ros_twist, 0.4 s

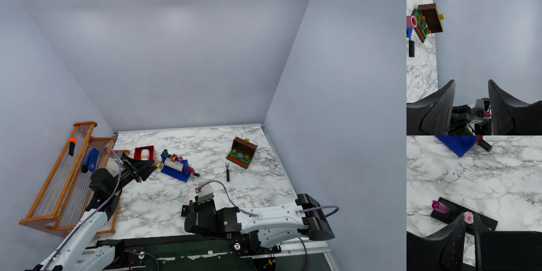R 156 -67 155, 86 23 -46, 26 -97 0, 12. L 287 133 281, 69 -73 0, 0 0 100, 43. Camera -111 -68 879, 67 -4 -74, -8 -100 -2

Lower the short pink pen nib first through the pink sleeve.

right_twist: {linear: {x: 0.000, y: 0.000, z: 0.109}, angular: {x: -0.01, y: 0.01, z: 0.00}}
right_gripper: {position: 0.000}
left_twist: {linear: {x: 0.000, y: 0.000, z: 0.000}, angular: {x: 0.00, y: 0.00, z: 0.00}}
left_gripper: {position: 0.044}
